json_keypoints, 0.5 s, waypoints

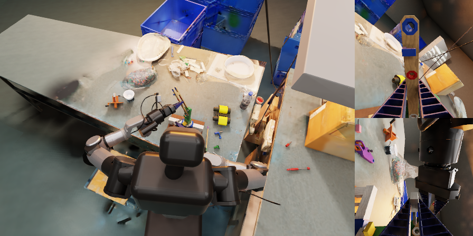R 361 15 193, 70 71 1, -1 0 100, 14. L 485 -6 247, 69 -72 0, -45 -43 78, 20. Camera -172 -22 1221, 49 3 -87, 8 -100 1
{"right": {"points": [276.3, -69.9, 192.4, 360.9, 15.3, 176.2, 360.5, 15.4, 210.0]}, "left": {"points": [401.6, 80.1, 247.3, 476.0, -14.8, 262.9, 493.8, 2.3, 231.6]}}

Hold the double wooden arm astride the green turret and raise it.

{"right": {"points": [276.4, -70.0, 192.5, 360.9, 15.3, 183.2, 360.7, 15.3, 203.2]}, "left": {"points": [398.4, 75.7, 246.2, 476.6, -15.7, 252.4, 485.4, -7.0, 236.7]}}
